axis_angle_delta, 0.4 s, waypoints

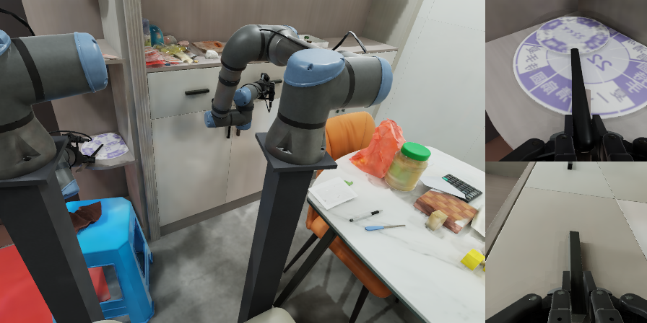R 805 -511 -119, 74 -67 -7, -14 -5 -99, 14. L 614 352 -415, 78 -23 -58, -28 -96 1, 21. Camera -565 -3 394, 78 -24 -57, -22 -97 11

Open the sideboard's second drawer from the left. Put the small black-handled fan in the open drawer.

right position: -3.8 -1.4 0.3; rotation: 0.45 -0.89 -0.07 0.3; gripper: 0.0
left position: -0.3 0.1 1.1; gripper: 0.0
